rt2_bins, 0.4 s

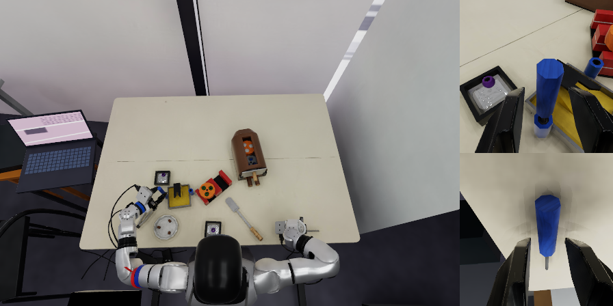R 167 -327 18, 3 -40 -92, 100 -6 6, 29. L 317 265 95, 72 -56 -42, -61 -79 1, 37. Camera 29 -30 1069, 43 1 -90, 0 -100 0

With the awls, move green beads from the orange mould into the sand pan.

0 128 128 128 128 127 128 255 128 128 128 128 128 127 255
